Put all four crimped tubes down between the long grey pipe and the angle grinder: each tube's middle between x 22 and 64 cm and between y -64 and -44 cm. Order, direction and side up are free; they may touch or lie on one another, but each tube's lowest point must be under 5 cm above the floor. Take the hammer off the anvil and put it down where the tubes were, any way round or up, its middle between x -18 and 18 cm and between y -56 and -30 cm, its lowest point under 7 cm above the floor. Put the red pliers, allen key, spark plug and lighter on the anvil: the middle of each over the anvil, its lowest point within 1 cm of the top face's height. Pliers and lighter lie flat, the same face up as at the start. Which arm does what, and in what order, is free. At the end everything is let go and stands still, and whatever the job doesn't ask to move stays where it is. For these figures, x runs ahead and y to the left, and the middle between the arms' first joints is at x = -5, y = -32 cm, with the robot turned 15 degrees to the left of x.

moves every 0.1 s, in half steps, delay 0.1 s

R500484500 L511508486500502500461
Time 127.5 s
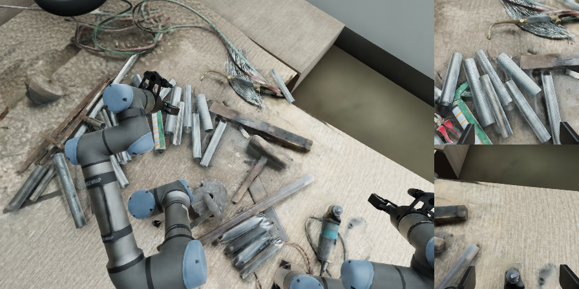C571 R636706273523586546589501454087 L451711366523588541588499453088

R500468500 L522516468500502500461
R500442500 L548534432498506501461
R500424500 L570552401498508501490
R500410500 L589566371497512504472
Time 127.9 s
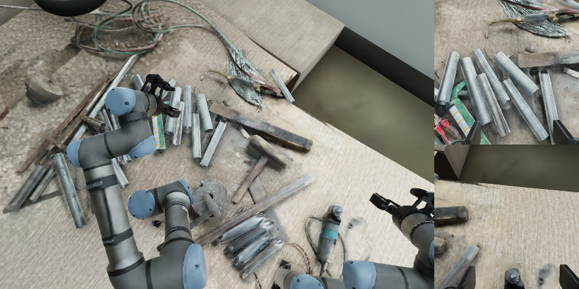C571 R636703273523586546589501454087 L453713363523588541588499452070

R500402500 L602576353497514504486
R500398500 L609582340497514504500
R500396500 L613584336497516504500
R500404500 L613586331497516504500
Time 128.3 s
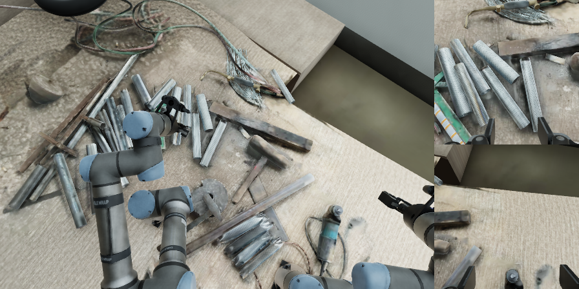C571 R636691273523586546589501454087 L465721346524589538585500447049

R500414500 L615586330497516504500
R500438500 L614586329497516504500
R500460500 L614586329497514504500
R500478500 L614586329496514502500
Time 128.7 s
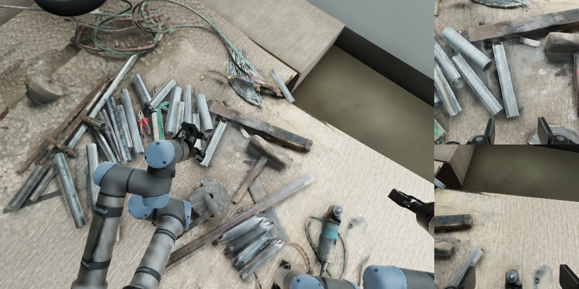C571 R636681273523586546589501454087 L479732326525590535581500442049

R500488500 L615588330496514502500
R500496500 L617588329496516502500
L616588328497516504500
L616588328497516504500
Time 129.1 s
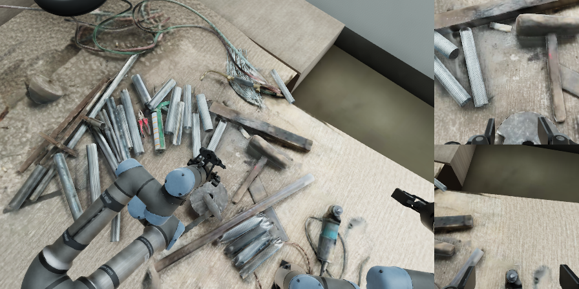C571 R636678273523586546589501454087 L493742306526591532578500437049

R500504500 L615588326497516504500
R500504500 L615588326497516504500
L617588325499516503500
L617588325499516503500
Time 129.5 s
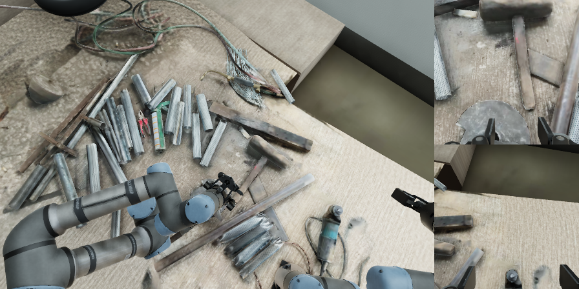C571 R636679273523586546589501454087 L507752286526592529573500432049

L617586325498516501500
L617586325496516502500
L617586325496514502500
L618586327496514502500
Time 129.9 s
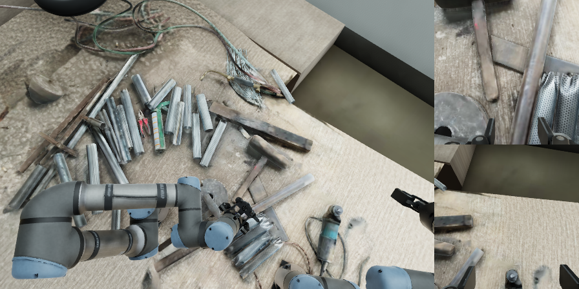C571 R636679273523586546589501454087 L522763265527593526568501427049

L618586327496514502500
L618588327497516504500
L618588327497516504500
L615602344497514504500
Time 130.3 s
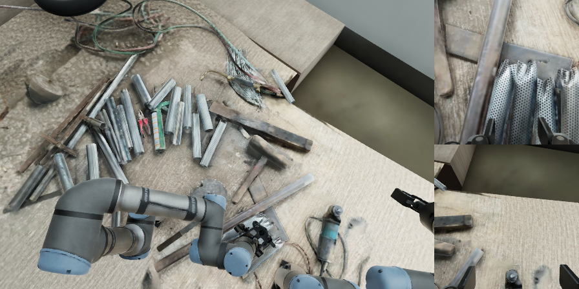C571 R636679273523586546589501454087 L536773245528593523564500423049

L611616362496514502500
L592614403498510501500
L572606438498506501500
L547576465
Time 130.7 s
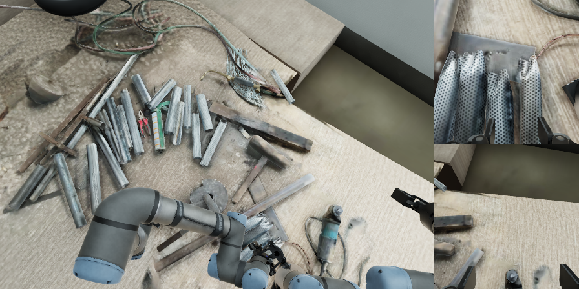C571 R636679273523586546589501454087 L549786228528594521559500420049

L528550484
L515528490
L509514495
L505506497
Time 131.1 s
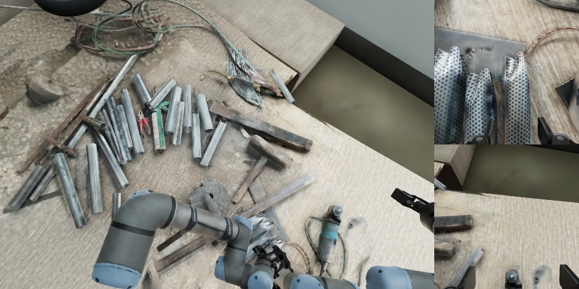C571 R636679273523586546589501454087 L553793225527594520559500419049

hold
hold
hold
hold
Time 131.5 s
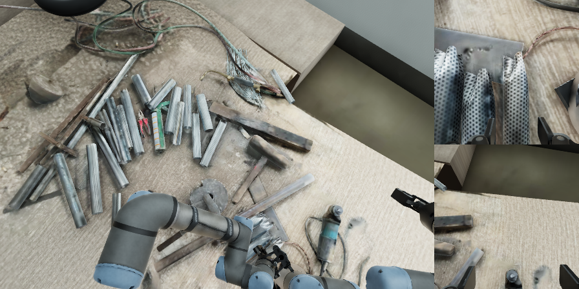C571 R636679273523586546589501454087 L553794225528594520559500419049

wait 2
L514502509
L528506519
L557512540
L581518557
L601524569500502500500
L612528577
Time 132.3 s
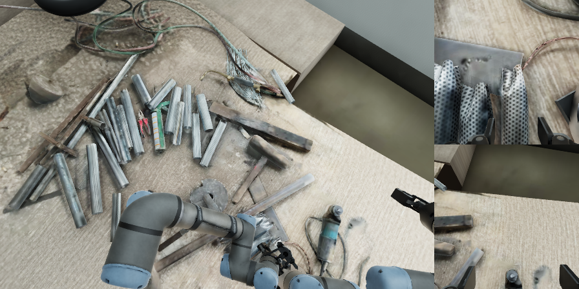C571 R636679273523586546589501454087 L559795229528594520559500419049

L597542567
L578556554
L551560537
L530560523
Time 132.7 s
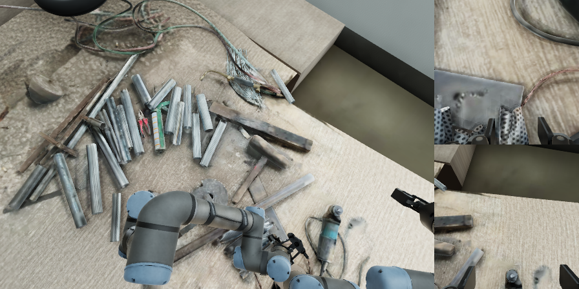C571 R636679273523586546589501454087 L571799237528594520558500419049

L515552512
L508546507
L509534495496500497500
L510524488495500496500
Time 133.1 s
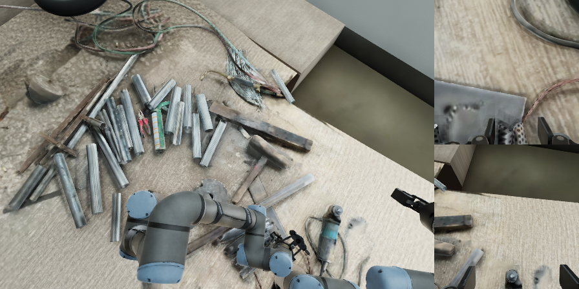C571 R636679273523586546589501454087 L574806238528594520558500418049

L514514479490502494500
L515508472486502489500
L497504463486504491500
L477504456486504491500
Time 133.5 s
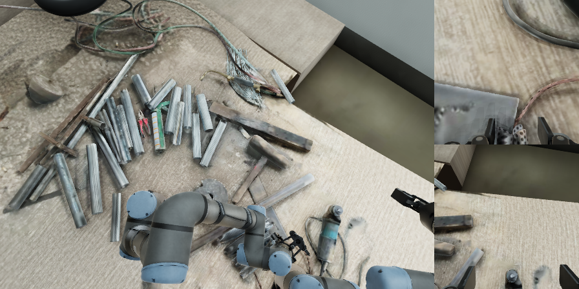C571 R636679273523586546589501454087 L576807236531594516557495418049

L448506448491506496500
L427504441494508497500
L412504439496508497500
L404504437499510498500
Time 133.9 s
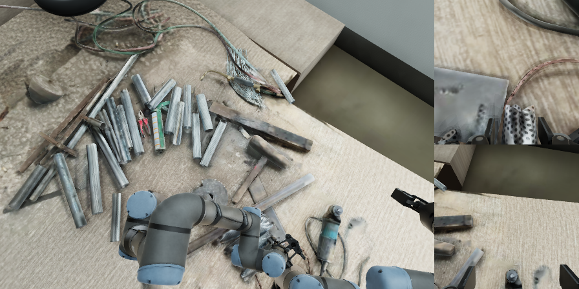C571 R636679273523586546589501454087 L571808230534594511555490417049

L400504437500510500500
L397504436500510500500
L405504443500508500500
L415504449500508500500
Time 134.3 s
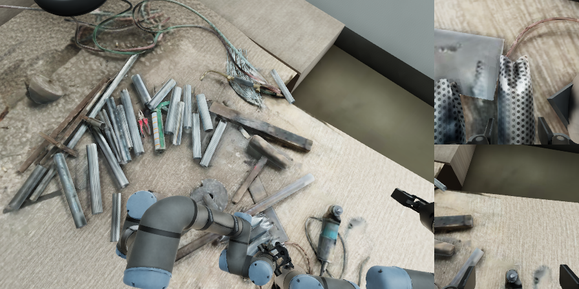C571 R636679273523586546589501454087 L560809222534593509552490415049

L439502464500506500460
L459500478500504500460
L477500490500502500460
L487498496
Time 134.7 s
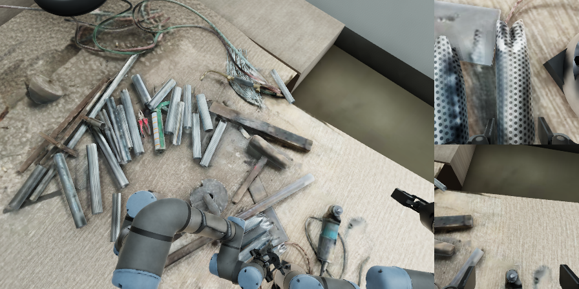C571 R636679273523586546589501454087 L552809217535593508550489414044

L493500499500500500461
L496500500500500500461
L498500501500500500461
hold
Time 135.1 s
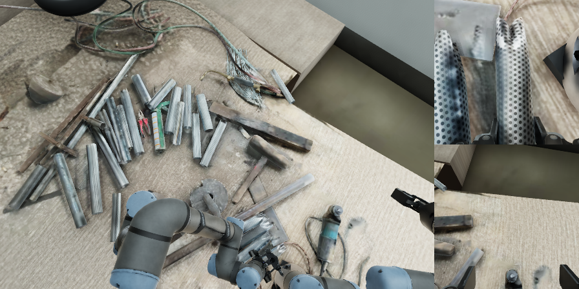C571 R636679273523586546589501454087 L551809217535593508549489414039

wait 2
L499478503503500501490
L499458503505500502490
L500410509512500505490
L506366515515500508490
L541362544516498510490
L576370573514496509490
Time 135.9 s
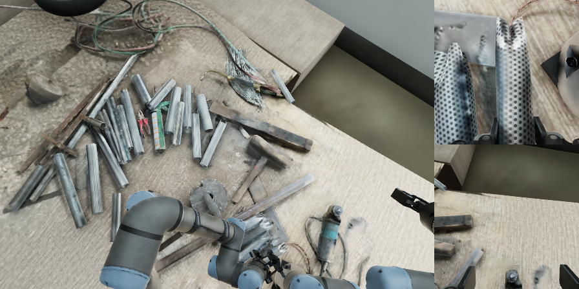C571 R636679273523586546589501454087 L550801218533594512550494413039

L613406601511496508490
L642440623505494506490
L659466634502494504490
L667486641502492504490
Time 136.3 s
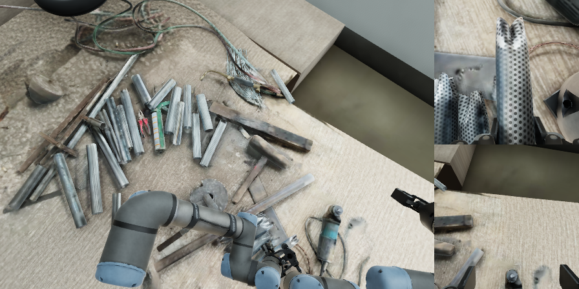C571 R636679273523586546589501454087 L562788228530594517551499414039

L674494644499492503490
L674498646499492503490
L676500645499492503490
L676502645499494503490
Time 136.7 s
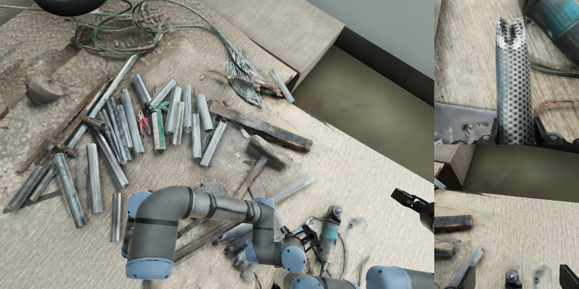C571 R636679273523586546589501454087 L583786245528594518554500416039

L676502645498494501490
L676504645498494501490
L674504646498494501490
L675504648499492503490
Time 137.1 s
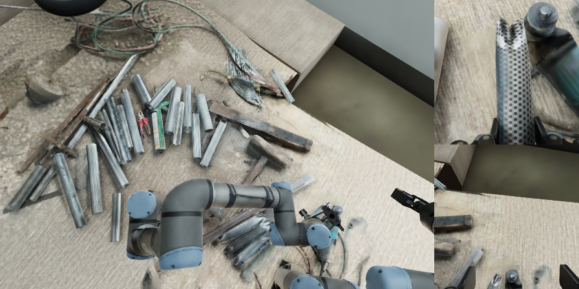C571 R636679273523586546589501454087 L604786262527595518556500417039

L674504646499492503490
L674504646499492503490
L674504646499492503490
L674504646499494503490
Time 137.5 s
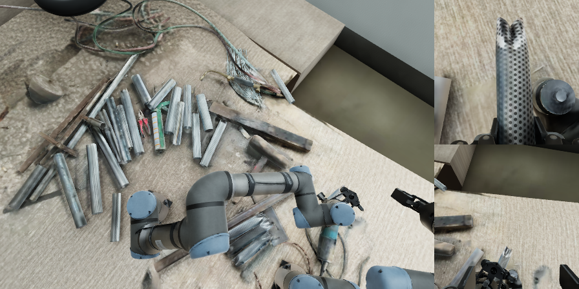C571 R636679273523586546589501454087 L625786280526595519559500419039

L667516641498494501490
L660530636498494501490
L627558608
L597582583
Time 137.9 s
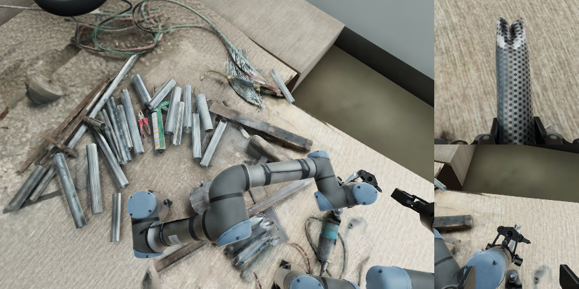C571 R636679273523586546589501454087 L646787297525595519561500421039

L562598554
L534608532
L518598518
L509584509
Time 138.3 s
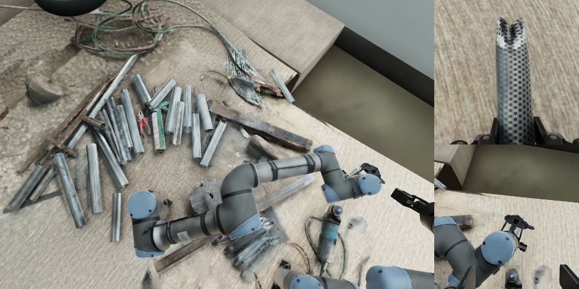C571 R636679273523586546589501454087 L655797304524595519562500421039

L505564504
L501554502
L501540502
L500530500
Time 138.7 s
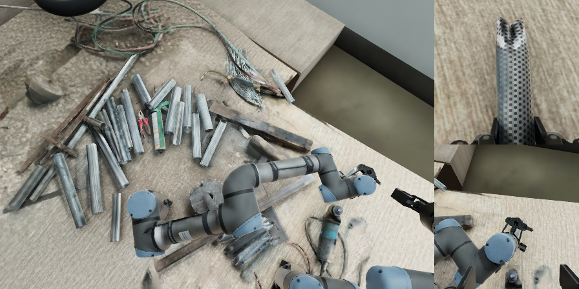C571 R636679273523586546589501454087 L656805305525595519562500421039

L500522500499500503520
L498518501499500503520
L498514501499500503520
L500508500500500500520
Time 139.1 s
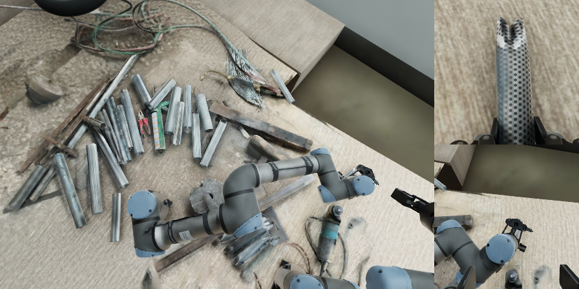C571 R636679273523586546589501454087 L656807305524595519562500421039

L500506500500500500519
L500506500
L500508500
L500506500
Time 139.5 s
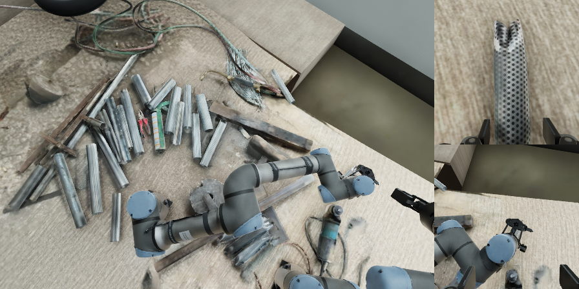C571 R636679273523586546589501454087 L656808305524595519562500421059

L500506500
hold
hold
hold
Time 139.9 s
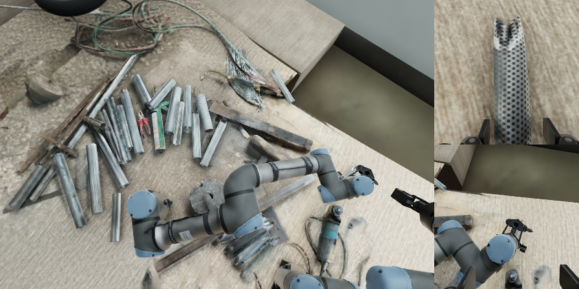C571 R636679273523586546589501454087 L656809305524595519562500421059

hold
L500496500
L500496500
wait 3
L496478497
L490458494
L472416481
L456380467
L421378442502500504500
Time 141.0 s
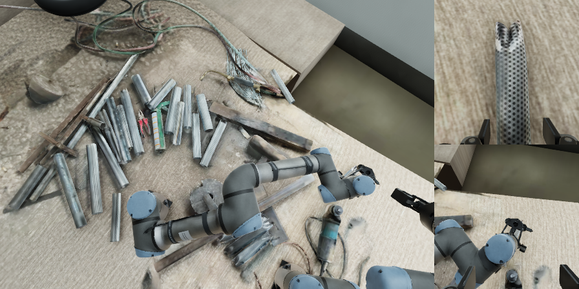C571 R636679273523586546589501454087 L654804305524595519562500421059

L387386421
L357418403504498507500
L337446388506498508500
L322468382507498510500
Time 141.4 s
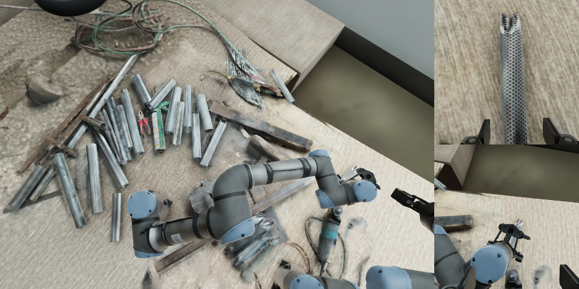C571 R636679273523586546589501454087 L643791296523595520562502422059

L316482379507500510500
L313488378510500511500
L311492377510500511500
L311494377511500512500
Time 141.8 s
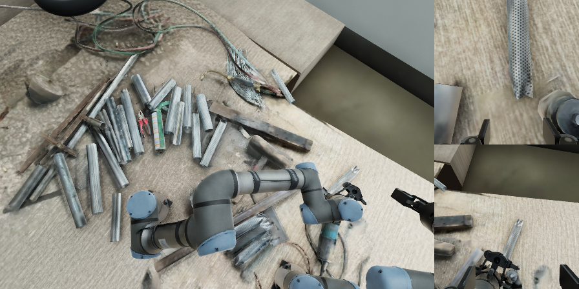C571 R636679273523586546589501454087 L622787282519596523562507422059

L311494377512500514500
L311494377513498516500
L311494377514498518500
L309494378515498519500
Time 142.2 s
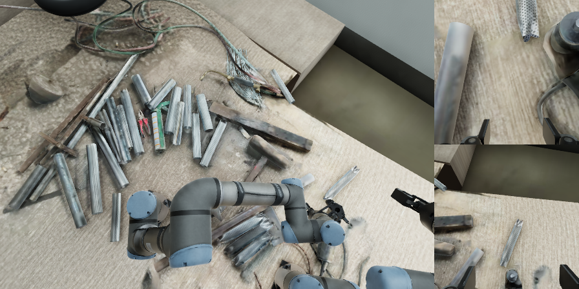C571 R636679273523586546589501454087 L599786267513595527562514423059

L310494380516500519500
L310494380517500520500
L310494380518500522500
L310494380518498522500
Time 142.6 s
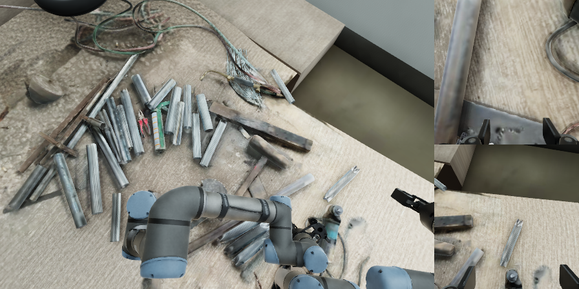C571 R636679273523586546589501454087 L577786252505594533561523424059

L310494380519498524500
L310494380522498525500
L310494380523498527500
L317508385523500527500
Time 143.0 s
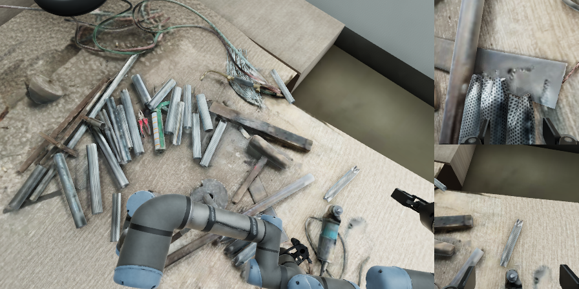C571 R636679273523586546589501454087 L554785237496591540558535427059

L325524392522500525500
L368544419517500520500
L409560446512500514500
L447552471509500509500
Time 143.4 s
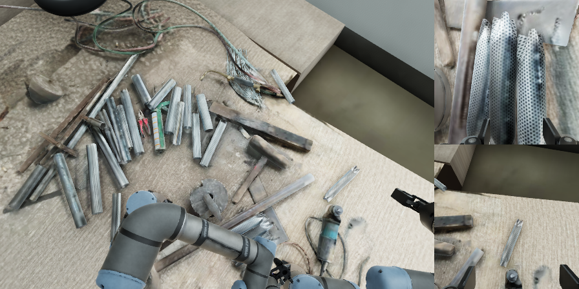C571 R636679273523586546589501454087 L534787225487587548555546430059

L470540486505500506500
L485526492
L492514497
L495508498
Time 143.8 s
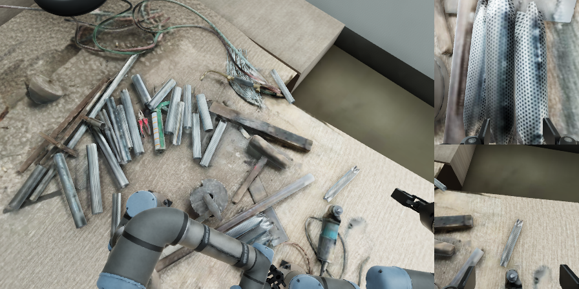C571 R636679273523586546589501454087 L530792222485585550553550432059

L497506499
L498504501
hold
hold
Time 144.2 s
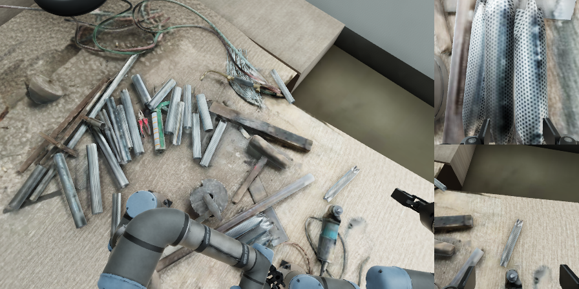C571 R636679273523586546589501454087 L529793222484585550553550432059

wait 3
L507516505
L514534509
L520558512
L523576515
L519574515
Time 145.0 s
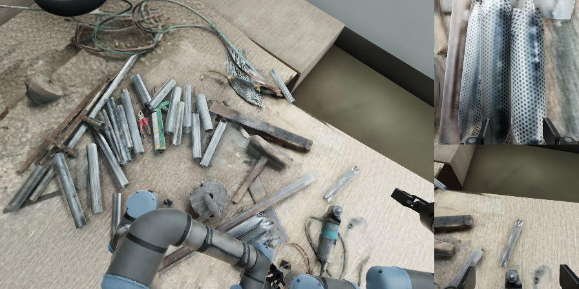C571 R636679273523586546589501454087 L530796223484585551553551432059

L516568514
L509554513
L505542513
L501532511
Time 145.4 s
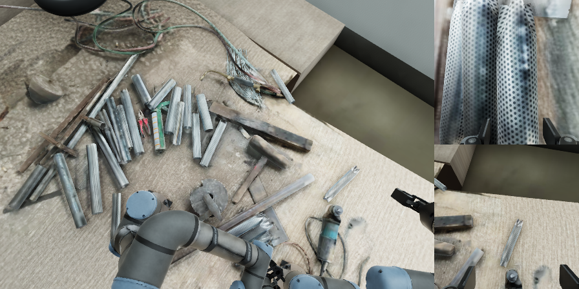C571 R636679273523586546589501454087 L532804224484585551553551432059

L498522510
L499516507
L500510504
L500504504499500498460
